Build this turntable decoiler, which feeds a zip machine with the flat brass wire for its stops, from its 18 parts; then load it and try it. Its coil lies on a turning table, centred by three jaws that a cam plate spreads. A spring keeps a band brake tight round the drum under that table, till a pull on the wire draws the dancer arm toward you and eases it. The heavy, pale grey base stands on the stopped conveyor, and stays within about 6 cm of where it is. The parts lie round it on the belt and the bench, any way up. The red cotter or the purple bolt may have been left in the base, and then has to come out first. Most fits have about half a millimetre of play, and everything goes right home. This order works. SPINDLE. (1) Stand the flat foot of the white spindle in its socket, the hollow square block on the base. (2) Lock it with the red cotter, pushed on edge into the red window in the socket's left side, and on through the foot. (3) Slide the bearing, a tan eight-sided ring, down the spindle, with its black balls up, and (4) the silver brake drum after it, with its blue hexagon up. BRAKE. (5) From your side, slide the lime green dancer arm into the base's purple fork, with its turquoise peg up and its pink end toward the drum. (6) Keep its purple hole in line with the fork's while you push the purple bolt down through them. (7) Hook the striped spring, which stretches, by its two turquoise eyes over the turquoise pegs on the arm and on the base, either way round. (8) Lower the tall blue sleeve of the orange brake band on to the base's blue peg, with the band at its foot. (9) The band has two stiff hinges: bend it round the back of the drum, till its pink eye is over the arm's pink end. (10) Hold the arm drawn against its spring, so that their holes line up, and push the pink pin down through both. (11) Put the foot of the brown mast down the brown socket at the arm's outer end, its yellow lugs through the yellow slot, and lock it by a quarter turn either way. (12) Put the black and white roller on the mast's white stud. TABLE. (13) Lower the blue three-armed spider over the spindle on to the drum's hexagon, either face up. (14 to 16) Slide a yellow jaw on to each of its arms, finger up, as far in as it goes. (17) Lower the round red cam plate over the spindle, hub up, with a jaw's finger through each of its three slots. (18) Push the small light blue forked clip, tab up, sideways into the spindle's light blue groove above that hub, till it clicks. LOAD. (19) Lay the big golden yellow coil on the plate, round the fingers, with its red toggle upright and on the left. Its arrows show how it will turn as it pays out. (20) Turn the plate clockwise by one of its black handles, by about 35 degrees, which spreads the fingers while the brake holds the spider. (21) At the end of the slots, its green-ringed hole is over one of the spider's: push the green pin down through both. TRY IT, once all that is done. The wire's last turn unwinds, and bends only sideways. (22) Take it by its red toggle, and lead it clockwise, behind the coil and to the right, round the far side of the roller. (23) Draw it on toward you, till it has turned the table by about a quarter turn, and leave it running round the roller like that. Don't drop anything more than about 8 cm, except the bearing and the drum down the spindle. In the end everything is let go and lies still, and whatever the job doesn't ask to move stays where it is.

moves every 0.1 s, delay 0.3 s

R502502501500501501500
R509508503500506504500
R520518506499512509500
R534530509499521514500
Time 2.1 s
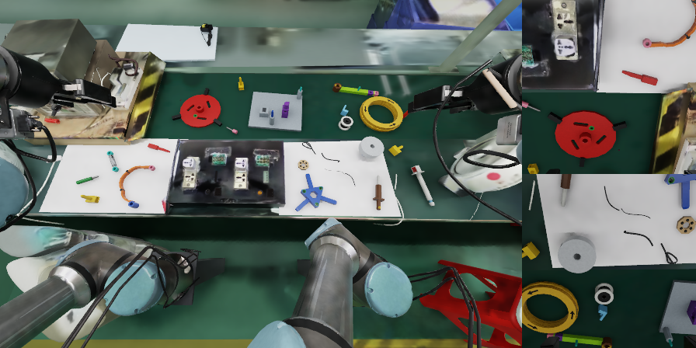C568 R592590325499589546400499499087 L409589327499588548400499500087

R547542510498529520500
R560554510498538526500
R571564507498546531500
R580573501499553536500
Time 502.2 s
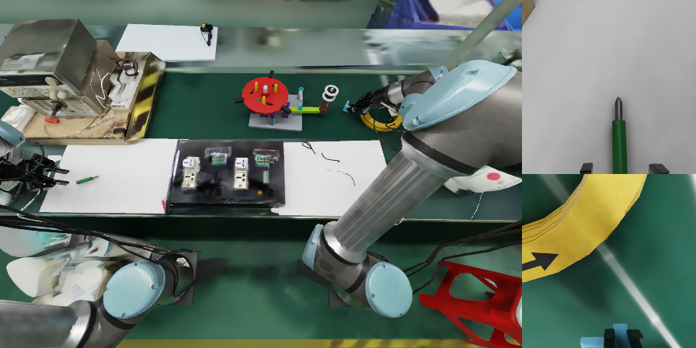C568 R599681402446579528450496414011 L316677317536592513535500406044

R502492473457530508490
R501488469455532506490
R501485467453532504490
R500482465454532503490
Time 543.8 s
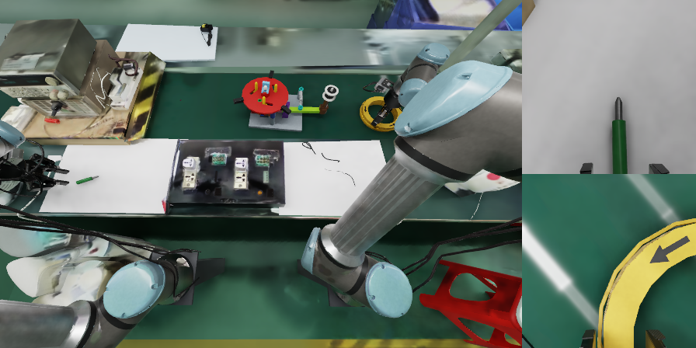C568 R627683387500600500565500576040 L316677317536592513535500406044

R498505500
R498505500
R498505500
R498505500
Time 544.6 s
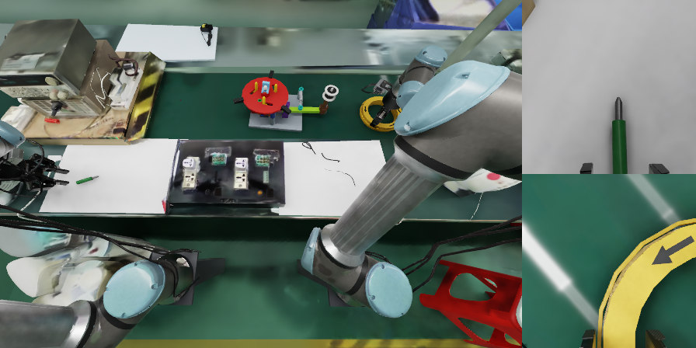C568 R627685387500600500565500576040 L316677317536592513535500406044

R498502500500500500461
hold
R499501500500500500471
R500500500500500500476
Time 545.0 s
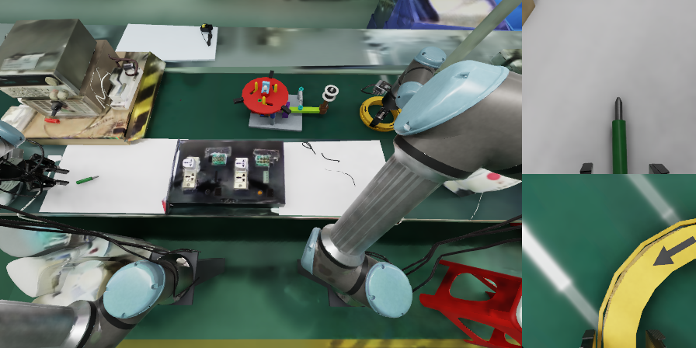C568 R627686387500600500565500576034 L316677317536592513535500406044

R500500500500500500476
R500500500500500500476
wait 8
R500494500
R500488500
R500483500
R500478500
R501473502
R501477502
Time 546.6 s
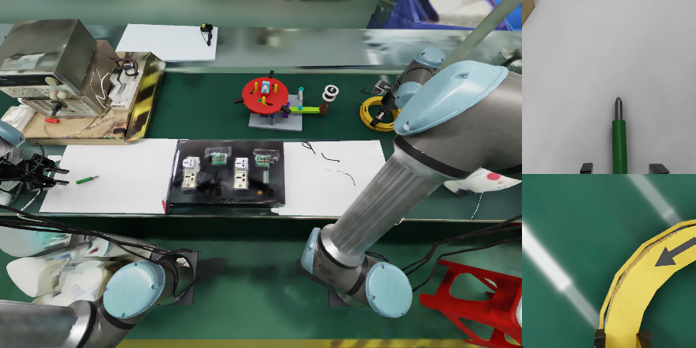C568 R627686387500600499565501576024 L316677317536592513535500406044

R501482502
R501487501
R501491501
R501494501
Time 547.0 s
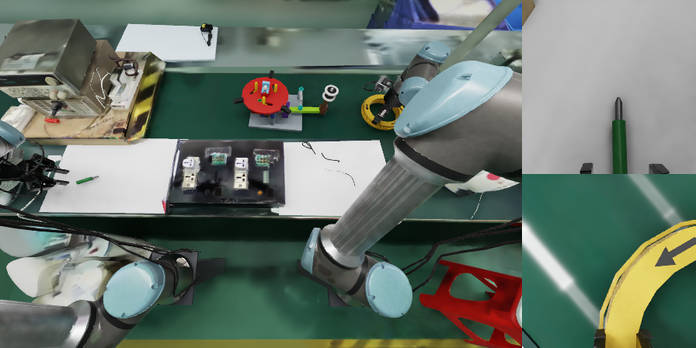C568 R626681387500600499565501576024 L316677317536592513535500406044

R501497501
hold
hold
hold
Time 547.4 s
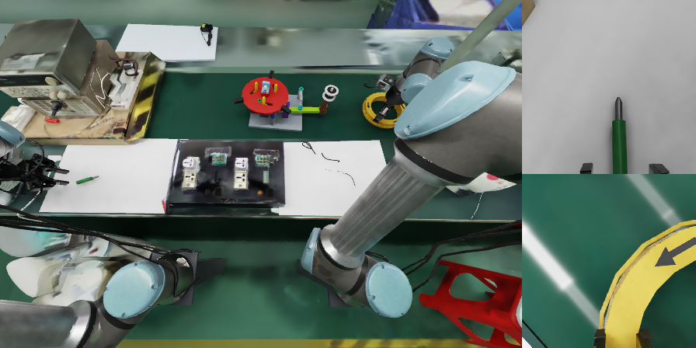C568 R627679387500600500565500576024 L316677317536592513535500406044

hold
hold
hold
hold
R499502499
R499502499
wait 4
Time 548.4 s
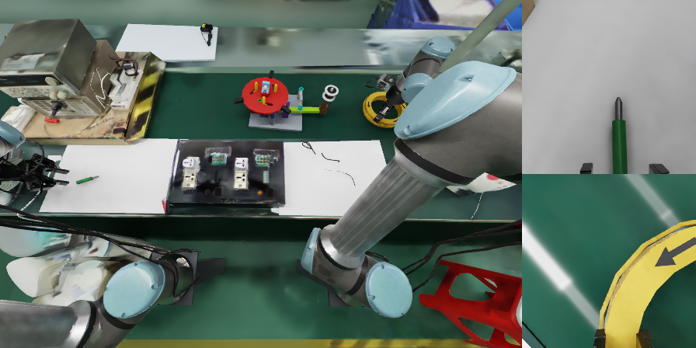C568 R627678387500600500565500576024 L316677317536592513535500406044

hold
R499499502500499500490
R498497505500496500490
R495494512500491500490
R491489520501485500490
R486485529501479500490
R480481536501473500490
R475477543500467500490
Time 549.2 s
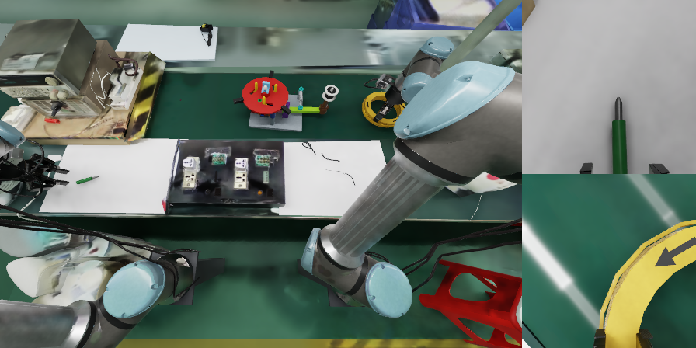C568 R626678388500600500562500578024 L316677317536592513535500406044

R469473548500462500490
R463469553500458500490
R457466555500454500490
R450463557500450500490
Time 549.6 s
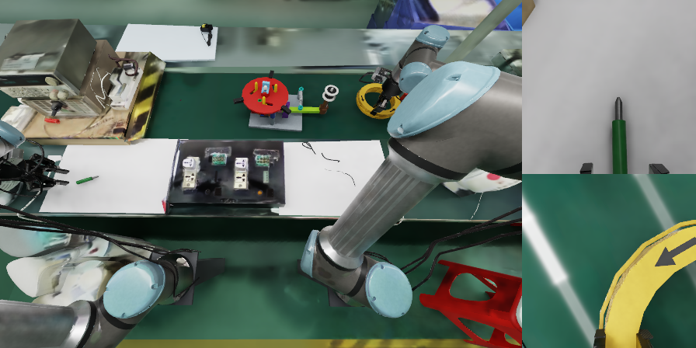C568 R622674396500600500545500589024 L316677317536592513535500406044

R444461557501447501490
R438459556501444501490
R433458553501443501490
R428457550501442501490
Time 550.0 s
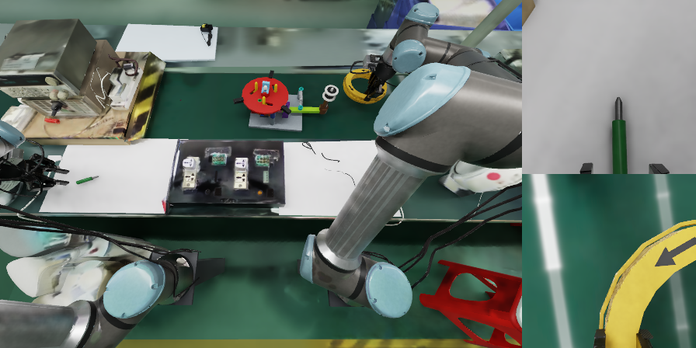C568 R612667409499600500509500600024 L316677317536592513535500406044

R425457545500441500490
R422457541500441500490
R420458535500442500490
R420459529501443501490
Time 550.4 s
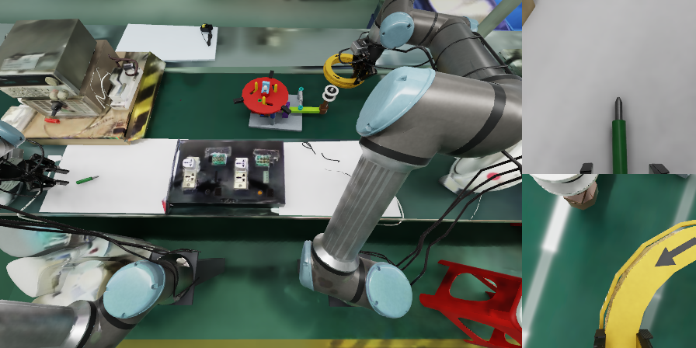C568 R596657421499600500463500593024 L316677317536592513535500406044

R421461524501445501490
R423464518501448501490
R426466514501451501490
R431469509501455501490
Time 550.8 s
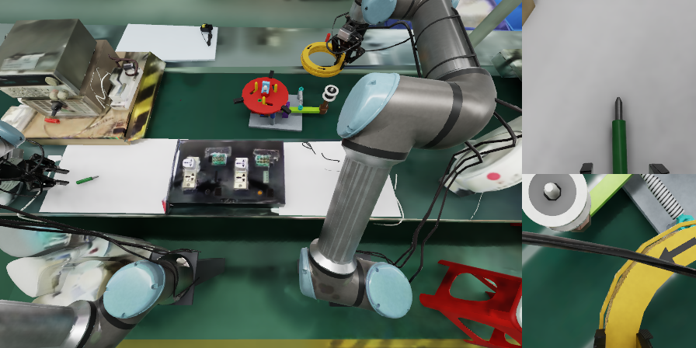C568 R577647430499600499423499564024 L316677317536592513535500406044

R438472506500459501490
R445476503500464501490
R453480501500470500490
R462484500500476500490
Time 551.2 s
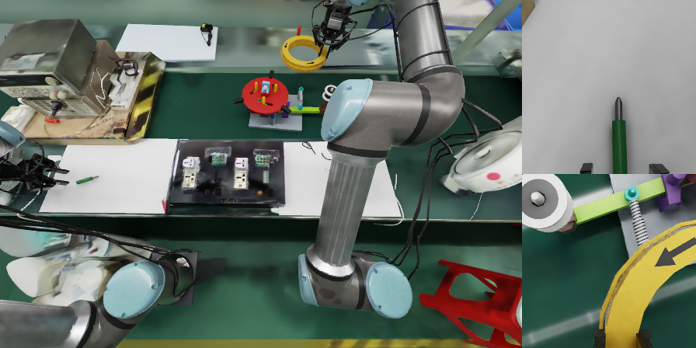C568 R560639434498600499404498528024 L316677317536592513535500406044

R473488499501483500490
R483492499501489500490
R490495499501494500490
R495497500500497500490
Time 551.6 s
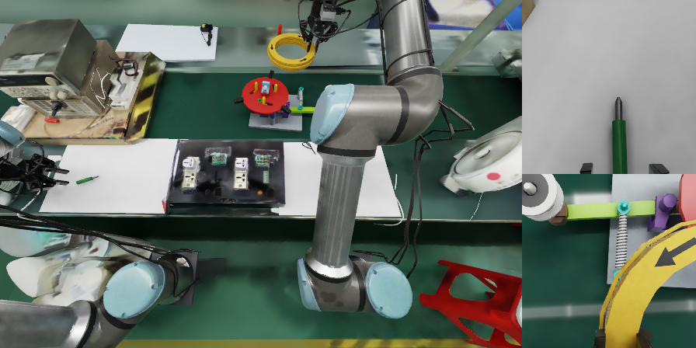C568 R548634434498600498400498501024 L316677317536592513535500406044

R497497500
R498497500
hold
hold
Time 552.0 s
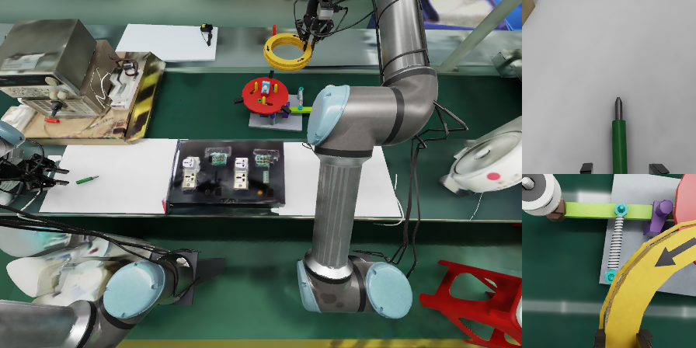C568 R545633434498600499400498495024 L316677317536592513535500406044

hold
hold
hold
R497501499500497500490
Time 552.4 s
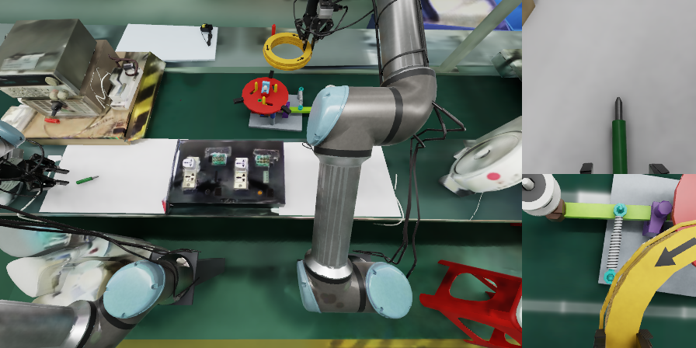C568 R544632434498600498400498494024 L316677317536592513535500406044

R488502495500491500490
R476503488501481500490
R462505480501471501490
R450504472501461501490
R442506464501455501490
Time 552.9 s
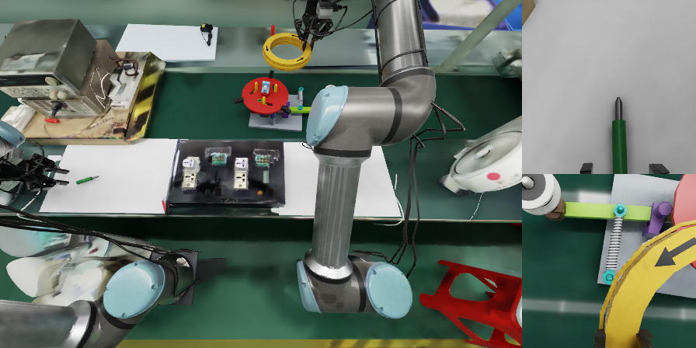C568 R543633434498600498400498491024 L316677317536592513535500406044

R438508459501452501490
R441509457501453501490
R448508460501458501490
R460506467501467501490
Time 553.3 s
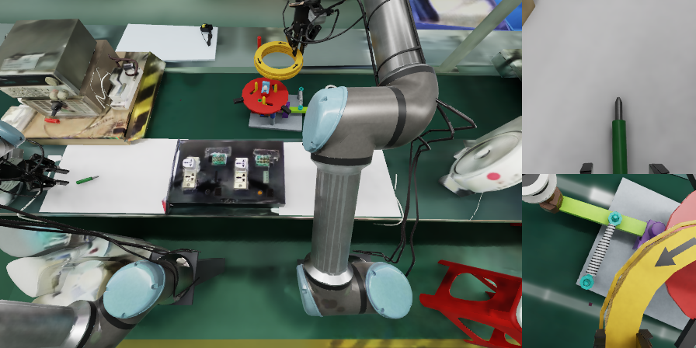C568 R533635428498600498407497463024 L316677317536592513535500406044

R474504477501478501490
R485501486500487501490
R492500492500494501490
R496499496
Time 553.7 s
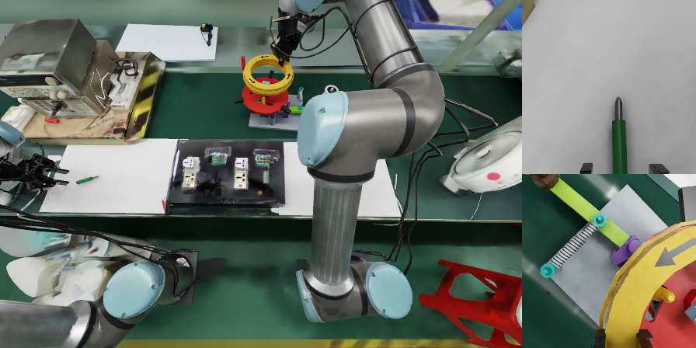C568 R520637418498600498426497433024 L316677317536592513535500406044

R498498498
R499498499
R500498499
hold
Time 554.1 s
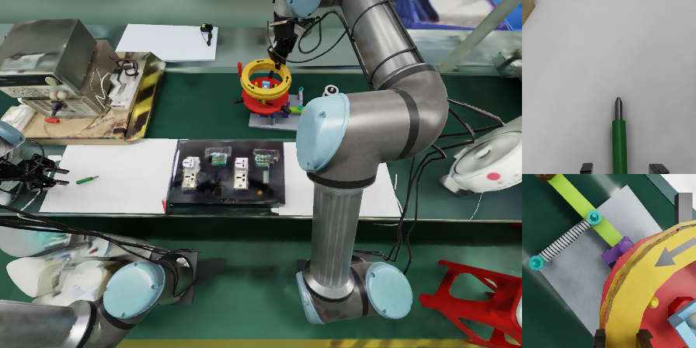C568 R517638416497600497432496427024 L316677317536592513535500406044

hold
hold
hold
hold
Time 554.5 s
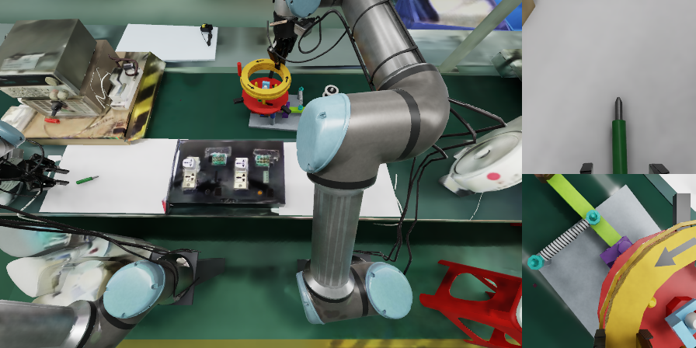C568 R517637416497600498432496427024 L316677317536592513535500406044

hold
R500502501
R500503501
R500504501
R500505501501500499490
R500506500
R500506500
R500504500
R500503500
R500503500
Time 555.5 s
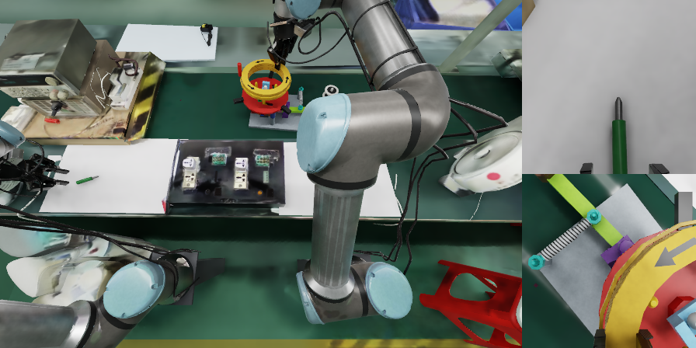C568 R517638416497600498431497427024 L316677317536592513535500406044

R499503500
R499504500
R499504500
R499504499
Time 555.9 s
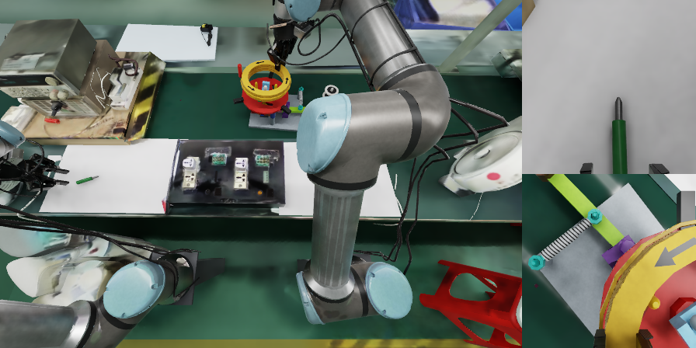C568 R517639416498600499431497427024 L316677317536592513535500406044

R499503499
R500502499
hold
hold
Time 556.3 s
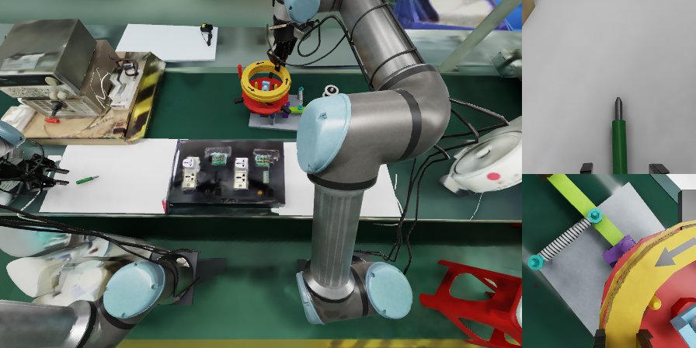C568 R517640416498600499431497427024 L316677317536592513535500406044

hold
R499504500
R499507500
R499511500
R500514500
R500513500
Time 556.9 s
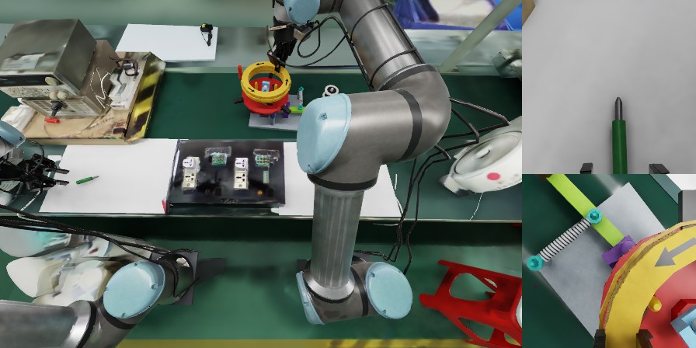C568 R517640416498600499431498427024 L316677317536592513535500406044

R500513500
R500513500
R500512501
R500510501
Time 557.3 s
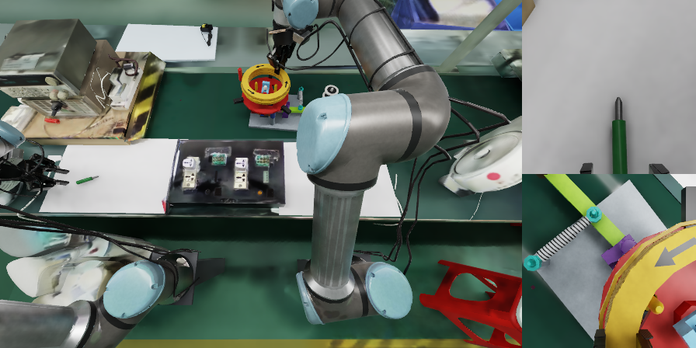C568 R517643416498600499432498427024 L316677317536592513535500406044

R500510501
R500511500
R500511500
R500512500
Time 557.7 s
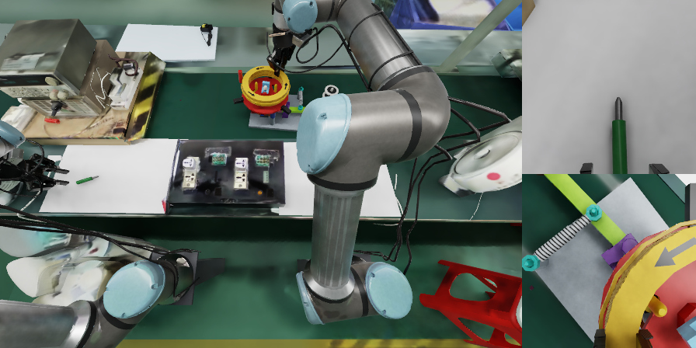C568 R517645416498600499432498427024 L316677317536592513535500406044

R500510500
R500510500
R500509500
R500509500
